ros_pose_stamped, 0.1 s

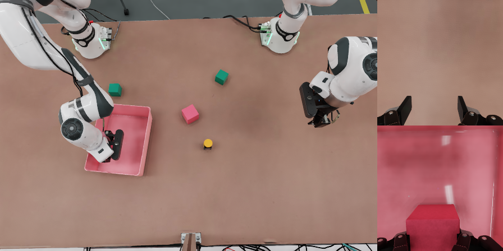R 604 -346 39, -2 2 -100, 100 -10 -2, 57. L 516 494 207, -3 -1 -100, -100 -4 3, 70. Camera 849 24 1054, -33 -1 -94, 2 100 -2
right_pose: {position: {x: 0.6037, y: -0.3462, z: 0.0394}, orientation: {x: -0.740, y: -0.672, z: 0.001, w: 0.016}}
right_gripper: {position: 0.0567}
left_pose: {position: {x: 0.5162, y: 0.4936, z: 0.2070}, orientation: {x: 0.719, y: -0.694, z: -0.006, w: 0.014}}
left_gripper: {position: 0.0701}

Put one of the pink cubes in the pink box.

right_pose: {position: {x: 0.6156, y: -0.3518, z: 0.0384}, orientation: {x: -0.745, y: -0.667, z: 0.000, w: 0.004}}
right_gripper: {position: 0.0168}
left_pose: {position: {x: 0.5247, y: 0.5022, z: 0.2107}, orientation: {x: 0.713, y: -0.701, z: 0.000, w: 0.002}}
left_gripper: {position: 0.0702}
